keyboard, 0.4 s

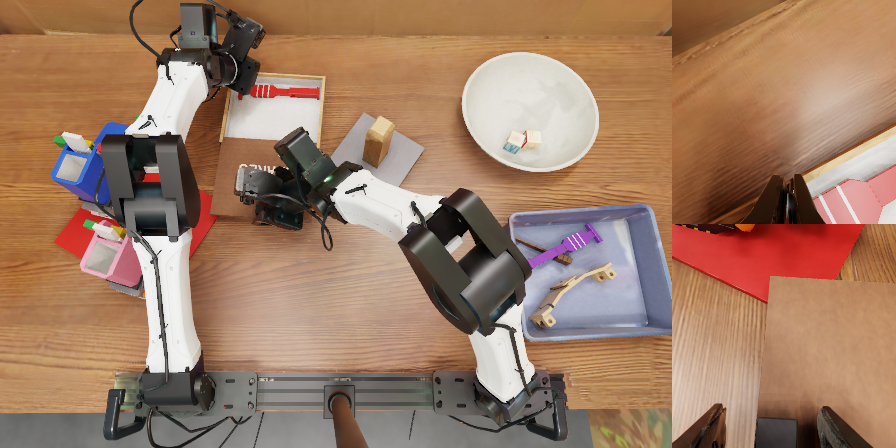R -137 765 268, -72 70 1, 3 2 100, 45. L -166 763 580, 35 76 55, 85 -1 -53, 0. Camera 816, 1 95 30, 100 -1 0

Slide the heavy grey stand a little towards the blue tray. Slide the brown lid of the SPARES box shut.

R> x1 L> w1
